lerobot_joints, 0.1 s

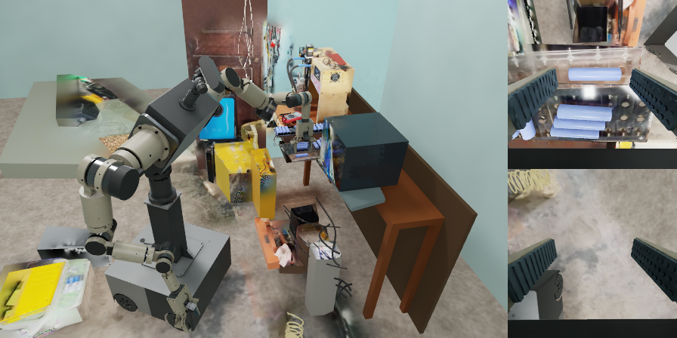R joints 117 -87 68 82 -9 -59 -153, 403 -440 -237, 30 -2 -95, -2 -100 2, 76. L joints -159 -55 126 -103 -49 110 16, 577 512 59, 1 0 -100, -82 -57 -1, 74. Base. Head 52 58. Camera 946 -1166 1127, -30 77 -57, 93 36 0
{"right_j1.pos": 117.5, "right_j2.pos": -87.4, "right_j3.pos": 68.2, "right_j4.pos": 81.9, "right_j5.pos": -9.2, "right_j6.pos": -59.0, "right_j7.pos": -153.3, "right_grip.pos": 100, "left_j1.pos": -159.5, "left_j2.pos": -55.5, "left_j3.pos": 125.8, "left_j4.pos": -102.7, "left_j5.pos": -48.9, "left_j6.pos": 109.6, "left_j7.pos": 16.4, "left_grip.pos": 98, "forward.pos": 0.0, "left.pos": 0.0, "turn_left.pos": 0.0, "pan.pos": 52.2, "tilt.pos": 58.1}

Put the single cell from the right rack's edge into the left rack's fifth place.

{"right_j1.pos": 117.4, "right_j2.pos": -87.4, "right_j3.pos": 68.2, "right_j4.pos": 81.9, "right_j5.pos": -9.2, "right_j6.pos": -59.0, "right_j7.pos": -153.3, "right_grip.pos": 100, "left_j1.pos": -158.7, "left_j2.pos": -55.7, "left_j3.pos": 126.1, "left_j4.pos": -102.6, "left_j5.pos": -48.2, "left_j6.pos": 108.8, "left_j7.pos": 16.4, "left_grip.pos": 100, "forward.pos": 0.0, "left.pos": 0.0, "turn_left.pos": 0.0, "pan.pos": 52.1, "tilt.pos": 58.0}
